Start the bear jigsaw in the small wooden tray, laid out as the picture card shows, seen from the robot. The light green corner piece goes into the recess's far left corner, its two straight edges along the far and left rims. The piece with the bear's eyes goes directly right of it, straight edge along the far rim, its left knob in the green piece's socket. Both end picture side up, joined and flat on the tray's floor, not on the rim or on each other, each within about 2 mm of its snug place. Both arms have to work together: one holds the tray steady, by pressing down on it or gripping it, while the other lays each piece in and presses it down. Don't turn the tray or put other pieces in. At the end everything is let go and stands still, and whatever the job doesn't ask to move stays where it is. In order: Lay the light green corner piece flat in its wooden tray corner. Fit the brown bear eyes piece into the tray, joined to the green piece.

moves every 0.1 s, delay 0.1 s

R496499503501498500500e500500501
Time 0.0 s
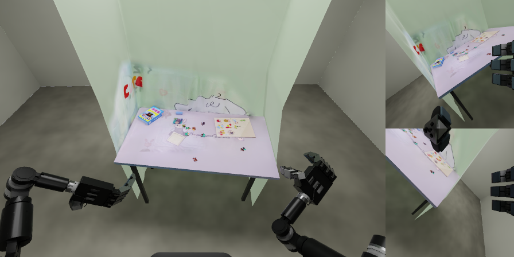C545 R619687371481576562402490482114e612646262 L397695359474533591596503527114e380646269 E500545

R483494508502494501500e500500501
R466488516504488503500e500500503
R447481523506482505500e500500506
R431476526507476505500e500499509
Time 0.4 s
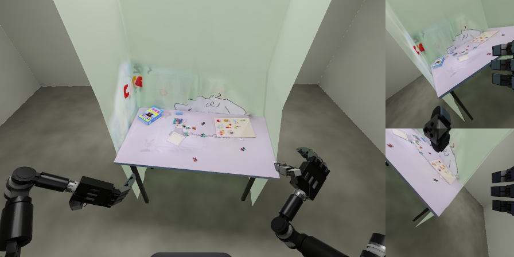C545 R609684376471573562405488470114e612646263 L397695359474533591596503527114e380646269 E500545

R416472524508471505500e500499511
R404469517508468505500e500499513
R395468507506465505500e501498514
R389470495504462503500e502498514
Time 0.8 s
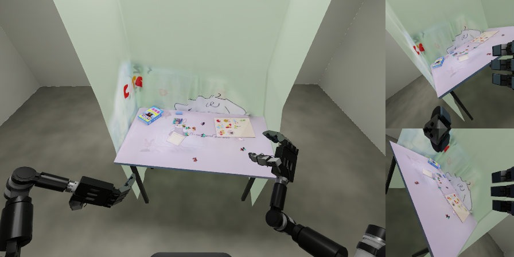C545 R572672386440563550429486431114e612646268 L397695359474533591596503527114e380646269 E500545

R389476480503461501500e502497516
R394484467501461499500e502497517
R402493457498462495500e502496517
R414503450496464492500e503495517
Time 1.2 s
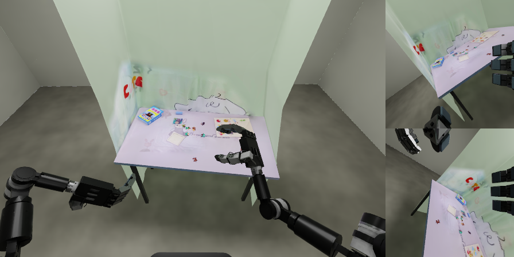C545 R526663377421561509478486403114e613644275 L397695359474533591596503527114e380646269 E500545

R429514446495467489500e503495517
R445524447494471485500e503495517
R461531453493476483500e503494517
R476537462494482481500e503494516
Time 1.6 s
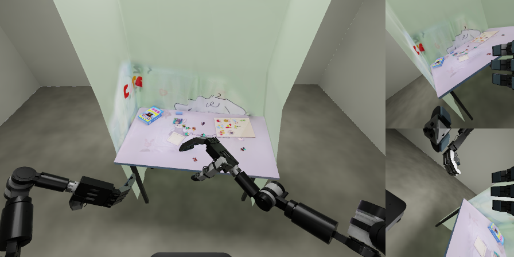C545 R500668358434570473517479404114e615642282 L397695359474533591596503527114e380646269 E500545

R488539472495487480500e503494516
R498537481496491481500e503493515
R506533492497495482500e503494513
R511529501498499483500e503494512
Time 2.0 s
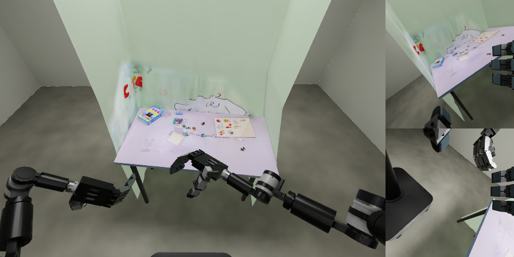C545 R494685346465581453528461412114e616639290 L397695359474533591596503527114e380646269 E500545

R514524507501501484500e502495510
R514517510500503488500e502495509
R512511512501504491500e502496507
R511509512503503493500e502496507
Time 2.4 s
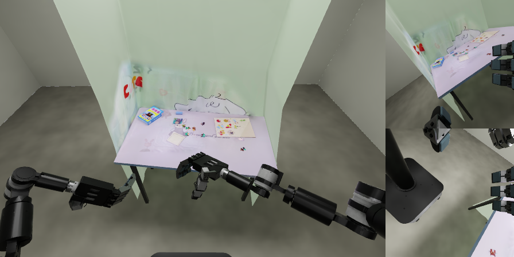C545 R500694349481586452517455412114e617637294 L397695359474533591596503527114e380646269 E500545

R509506510503502494500e502497505
R505503505502502496500e501499502
Re500500500
hold
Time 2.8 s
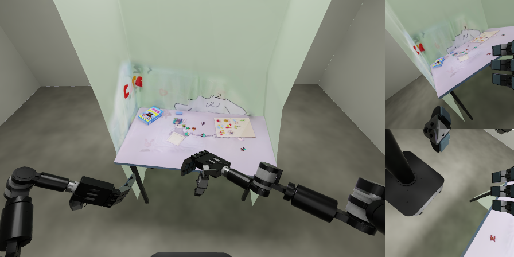C545 R503696353485588455510456411114e618636296 L397695359474533591596503527114e380646269 E500545

R499500498
R499500497
R499501497
R498501498
R498500497
R498500497
R498500498
R499500498
R499500497
R498500497
R498500498
R499500498
R499500497 L502501500e501500498
R498500497 L509503499500498498500e503501494
R498500498 L517504497501496496500e506502487
R498501497 L525506494501494494500e510503480
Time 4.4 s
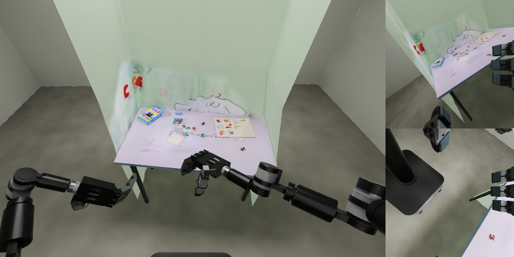C545 R504696353486589456510457410114e618636296 L398696359473533590596502528114e380646268 E500545

R499501497 L533507492500492491500e512502474
R499500497 L539507489500490489500e514502469
R498500498 L542505486499487487500e516500464
R498500498 L543503483497484485500e518498461
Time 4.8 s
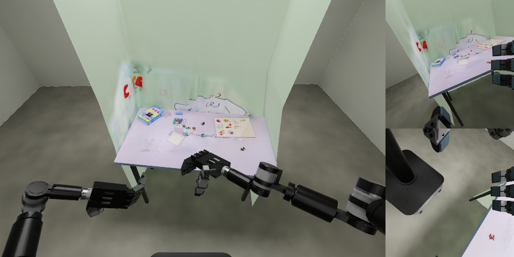C545 R504696353486589456510457410114e618636296 L412698356467536587592491539114e385647258 E500545

R498500497 L543500480495482483500e519495459
R499500497 L541499477493480481500e519492458
R498500497 L538499475490478480500e520489457
R498500498 L533499473487476479500e520486458
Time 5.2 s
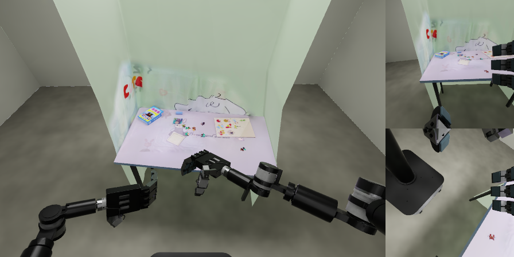C545 R504696353486589456510457410114e618636296 L431699346455555571570473565114e393645239 E500545

R499500498 L528499472486475479500e519484459
R499500497 L524500469484475479500e519481461
R498501497 L520502468482476480500e518480464
R498501498 L516504468481477481500e517479468
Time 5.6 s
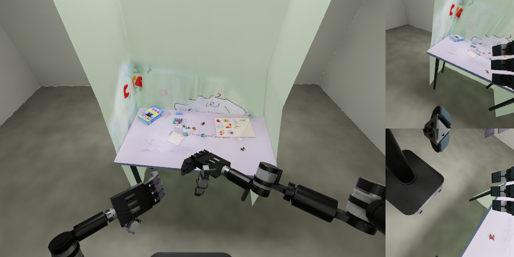C545 R504696353486589456510457410114e618636296 L442699335455578544538473588114e400639224 E500545

R499500498 L513505468481478483500e516479472
R499500497 L512505469482480485500e514480475
R498500497 L511505472484483487500e512482480
R498500497 L509504476487486489500e509485485
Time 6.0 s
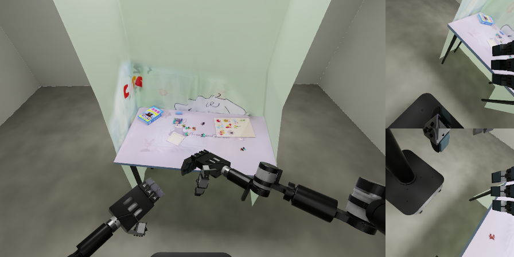C545 R504696353486589456510457410114e618636296 L449701321471596503500496600114e407630211 E500545

R498500498 L506503482490490492500e507489489
R498500498 L504502489494494496500e504494494
R499500497 L501501497498498499500e502498498
R499501497
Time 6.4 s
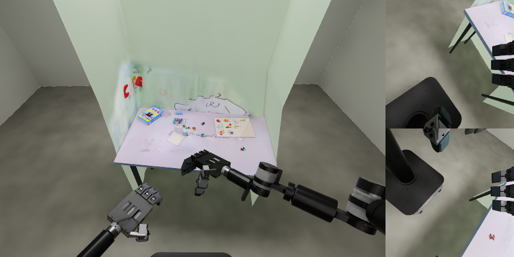C545 R504696353486589456510457410114e618636296 L451702314481597488488509599114e409626207 E500545

R499501498
R498500497
R498500497
R498500497
R498500498
R498500497
R499500497
R499500497
R498500498
R498500498
R498501497
R499500497
R498499498e500500500
R496498499500499502500e499501499
R494496499501499503500e497502497
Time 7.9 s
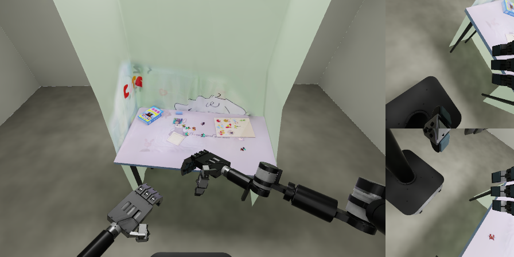C545 R504696353486589456510457410114e618636296 L451702314481597488488510599114e410626207 E500545

R492493500502499503500e496503496
R490491501504499503500e494503495
R488488501504499504500e493504494
R488488502505498504500e492505493
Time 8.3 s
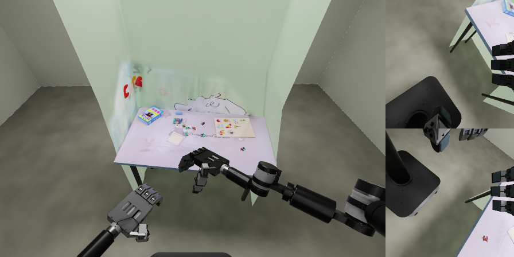C545 R501692355482589459512461409114e616636295 L451702314481597488488510599114e410626207 E500545

R487486501504498505500e492505492
R487487500504498504500e491505491
R487486500504498505500e490506490
R487486499504498505500e490506489
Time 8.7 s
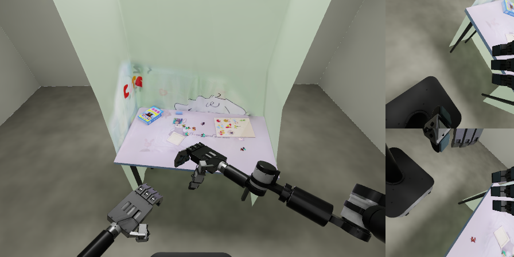C545 R496686357477591465516468407114e613638292 L451702314481597488488510599114e410626207 E500545

R488487498504498504500e490505490
R489488498503498504500e490505490
R491490497503498503500e488506487
R494494497503498502500e487506485
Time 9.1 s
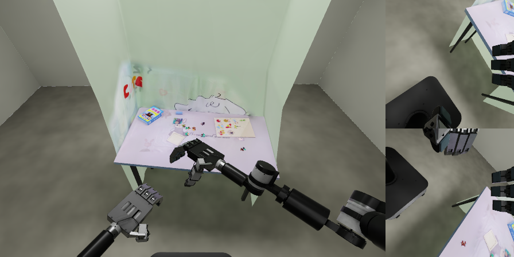C545 R492680358472591469520474406114e609640289 L451702314481597488488510599114e410626207 E500545

R497498498504498500500e486506483
R498501497503498499500e487505484
R499503496501498498500e488504486
R501506495499499498500e488504486
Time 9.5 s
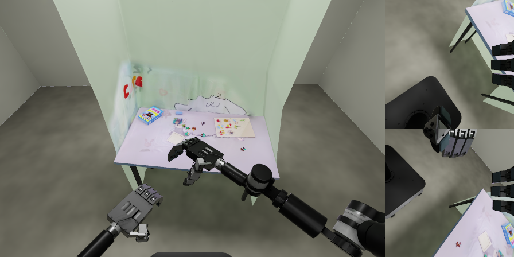C545 R490678358471591471522477405114e604642283 L451702314481597488488510599114e410626207 E500545

R504509496499499496500e488504485
R505511494498499496500e489503486
R508514495498500495500e490503486
R508515494496501496500e490502486
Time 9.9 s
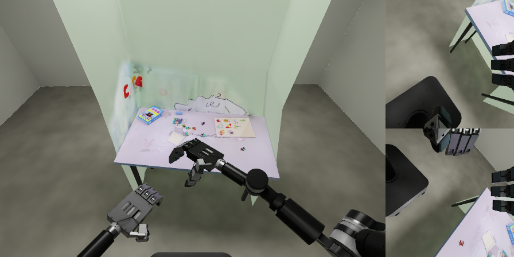C545 R492680357474592470522475406114e600644279 L451702314481597488488510599114e410626207 E500545

R510517495496501495500e490502487
R511517494495501495500e491501488
R511517494495501495500e492501489
R511518494495501495500e493501489
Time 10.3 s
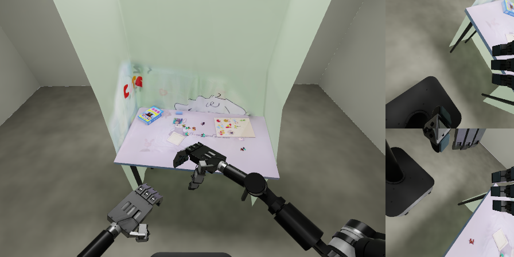C545 R497686356479591464518467407114e595644273 L451702314481597488488510599114e410626207 E500545

R511516494495502496500e494501490
R511515493495502496500e495501490
R509513494496501496500e495500492
R508511495497501497500e496500493
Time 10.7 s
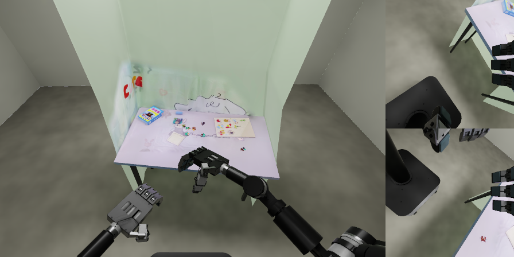C545 R501692355483590459513461409114e593645270 L451702314481597488488510599114e410626207 E500545

R506509495497501498500e498500494
R503507495e499500496
R501503496e499500498
R500502497
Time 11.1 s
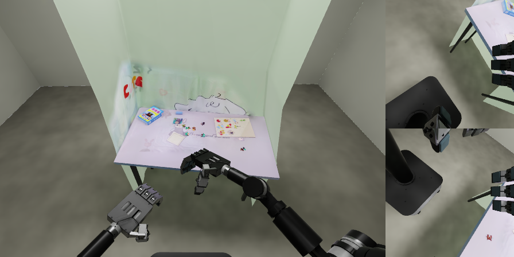C545 R503694354485589457511458410114e592645269 L451702314481597488488510599114e410626207 E500545

R500502497
R499502497
R499502497
R500502497
R500502496
R500502497
R500502497
R500502497
R499502496
R499502497
R500502497
R500502497
R500502497
R500502497
R500509497e498507497 L500507500e499507500
R500516496e498514497 L500514500e499514500
R499520496e499518498 L500518500e500518500
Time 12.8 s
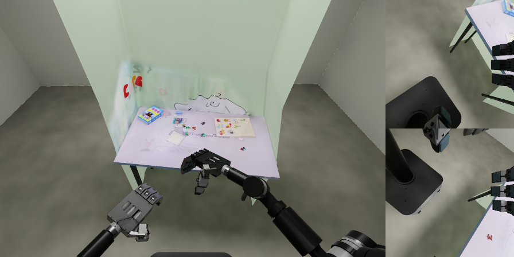C545 R504695354485589457511458410114e592645269 L451702314481597488488510599114e410627207 E500545

R499520497e500519498 L500518500e500518500
R500520497e500519498 L500518500e500518500
R500520497e500518498 L500518500e500518500
R500520497e500518498 L500518500e500518500
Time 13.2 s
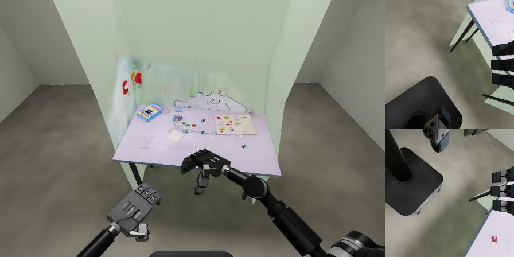C545 R504695353485589456512458410114e593645269 L452701313481597488487510599114e411626205 E500545

R500520497e500518498 L500518500e500518500
R499520496e500519498 L500518500e500518500
R499520497e500519498 L500518500e500518500
R500520497e500518498 L500518500e500518500
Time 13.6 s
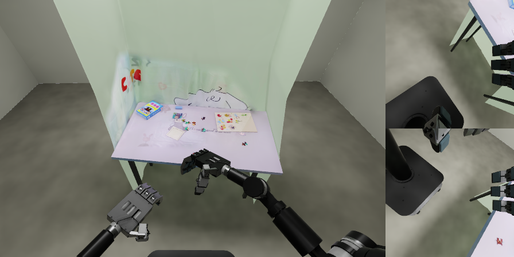C544 R505693356485589456512458410114e594643272 L453700316481597488486510599114e413624208 E500545

R500520497e500518498 L500519500e500518500
R500520497e500518498 L500518500e500518500
R500520497e500519498 L500518500e500518500
R500520497e500518498 L500518500e500518500
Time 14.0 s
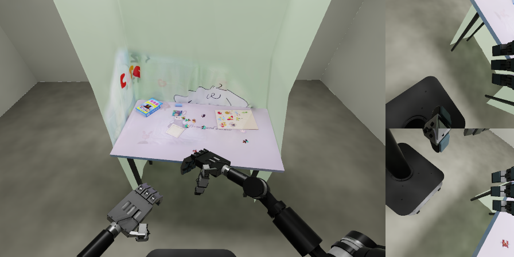C545 R508694353486589456512458410114e597644269 L456701313481597488486510599114e416625205 E500545

R500520497e500518498 L500518500e500518500
R499520496e500518498 L500518500e500518500
R499521496e500519498 L500518500e500519500
R500521497e500519498 L500518500e499519500
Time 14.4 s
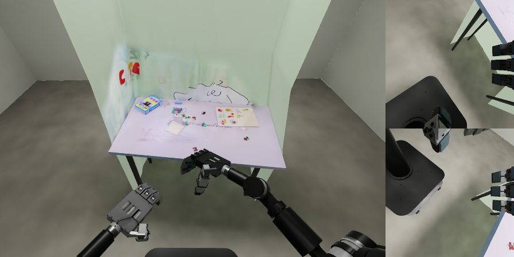C545 R501695352485589456512458410114e590645268 L449702313481597488486510599114e409626204 E500545

R500520497e500518499 L500519500e500518500
R500520497e500518498 L500518500e500518500
R500520497e499518498 L500518500e500518500
R500514497e500512498 L500512500e500512500
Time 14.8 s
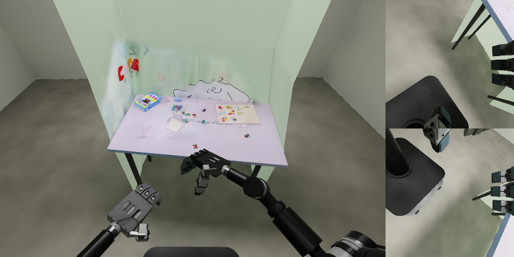C545 R500696354485589456512458410114e590646270 L449703314481597488487509599114e408627206 E500545

R500508497e500506498 L500506500e500506500
R499505497e500504498 L500503500e500504500
R499505497e500505498 L500503500e500504500
R500504497e500506498 L500503500e500505499
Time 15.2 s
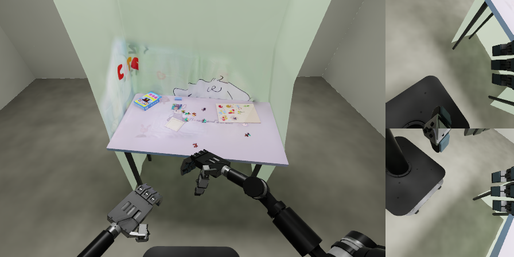C545 R504697353485589456512458410114e593646269 L452703314481597488487510599114e411627206 E500545

R500506497e500505498 L500504500e500504500
R500505496e500504498 L500503500e500503500
R499504496e500505498 L500503500e500504499
R500505497e499506498 L500503500e501505499
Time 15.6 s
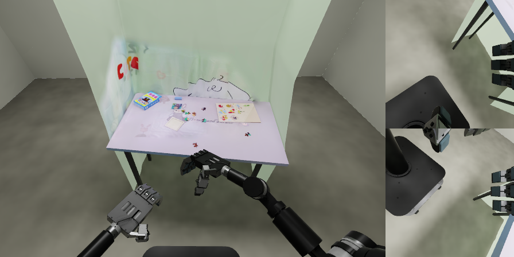C545 R506692354485589456512457410114e595641270 L454699314481597488486510599114e414622206 E500545

R500506498e499505498 L500504500e501504500
R499505497e500504499 L500502500e500504500
R500505497e500505498 L500503500e500504499
R500505496e500506497 L500503500e500505499
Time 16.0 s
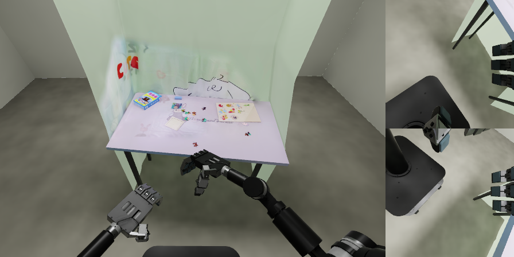C545 R506692354486589456512457410114e595641270 L454698314481597488486510599114e414622206 E500545

R500505497e500505498 L500504500e500504500
R499505497e500504498 L500503500e500503500
R499505497e500505498 L500503500e500504500
R500505497e500506498 L500503500e500505499
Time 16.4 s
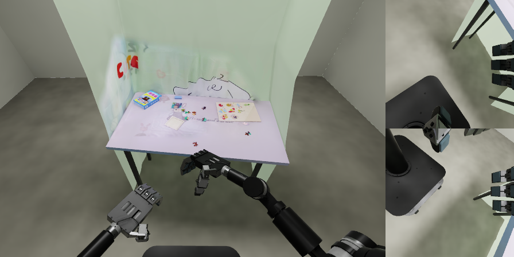C545 R503698355485589456511457410114e592647270 L451705316481597488487510599114e410629209 E500545

R500506497e500505498 L500503500e500504500
R500505497e500504498 L500503500e501503500
R500505496e500505498 L500503500e501504500
R499503496e499505497 Le500504499
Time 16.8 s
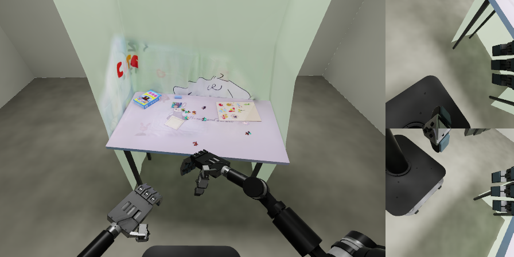C545 R503698355485589456511457410114e592647270 L451705316481597488488510599114e410629209 E500545

R500504497e499503498 L500502500e500502500
R500503497e500501499 Le500501500
R500502497e500501499 Le500501500
R500502497e500501498 Le500500500
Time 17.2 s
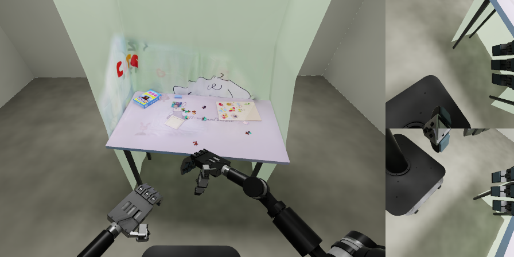C545 R504698355485589456511458410114e592647270 L452704316481597488488510599114e410629209 E500545

R500503497
R500503497
R500503497
R500503497
R499502497
R499502497
R500503497
R500503497
R500502496
R500502496
R500503497
R500503497
R499503497
R499503497 B505500499
R500502497 B510501499
R500502497 B514502500
R500503497 B518502500
R500503497 B519503500
R500502496 B520503500
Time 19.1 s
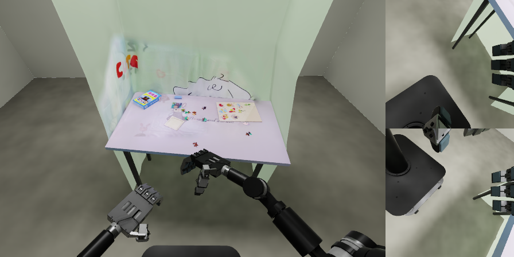C545 R503692356485589456512458410114e592641272 L451698316481597488487510599114e411623208 E500545

R499502497 B520503500
R499503497 B520503500
R500503497 B520503500
R500502497 B520503500
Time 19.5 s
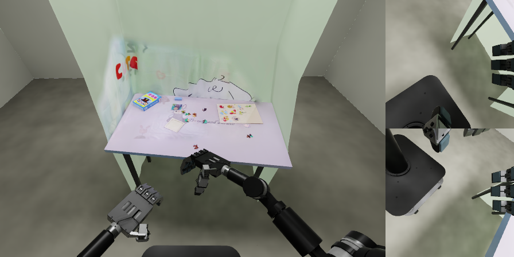C545 R505694354485589456512458410114e594644269 L453701314481597488487510599114e412626206 E500545

R500502497 B520503500
R500503497 B520503500
R500503497 B520503500
R499503496 B519503500
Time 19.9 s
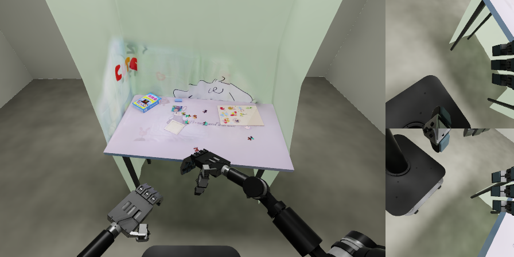C545 R504695355485589456511458410114e593644270 L452701316481597488487510599114e411626208 E500545

R499502497 B519503500
R500502497 B519504500
R500503497 B520504500
R500503497 B520504500
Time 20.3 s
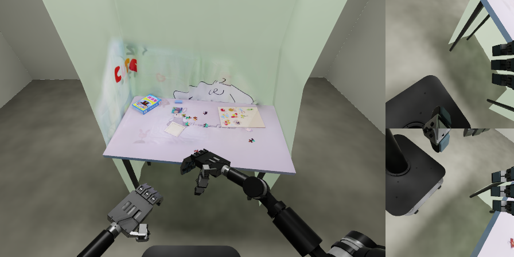C545 R507692352485589456512458410114e596642268 L455699312481597488487510599114e415623204 E500545

R500502497 B520503500
R500503496 B520503500
R499503496 B520503500
R499503497 B520503500
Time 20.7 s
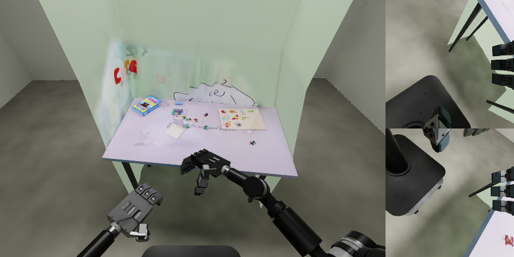C545 R505696354485589456512458410114e594646269 L453703314481597488487510599114e412627206 E500545

R500502497 B520503500
R500502497 B520503500
R500503497 B520503500
R500503497 B519503500
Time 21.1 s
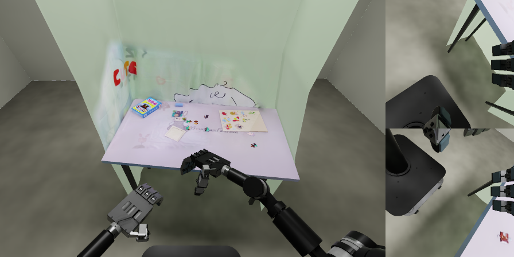C545 R505694354485589456512458410114e594644269 L454701314481597488487510599114e413626206 E500545

R500502496 B519503500
R500502496 B519503500
R499503497 B520503500
R499503497 B520503500
